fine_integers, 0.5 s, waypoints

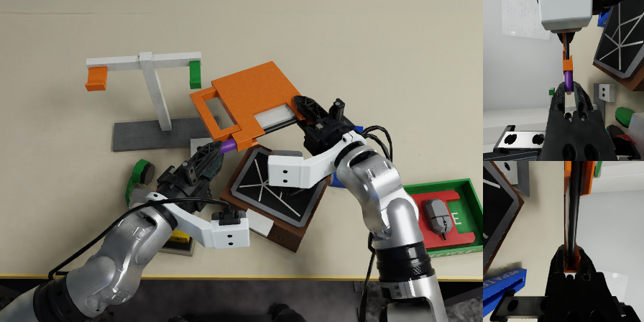R 439 -102 159, 85 47 -25, 24 8 97, 18. L 358 20 168, 82 -56 -15, -23 -8 -97, 15. Camera 78 -9 677, 46 -1 -89, -1 -100 0
43882,-10205,15857,11042,17784,14193,1759,35753,2039,16751,-11391,17242,-16481,1463

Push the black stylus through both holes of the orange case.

43504,-9373,16056,10850,17995,14499,0,32455,4429,17558,-11499,17217,-16557,3192
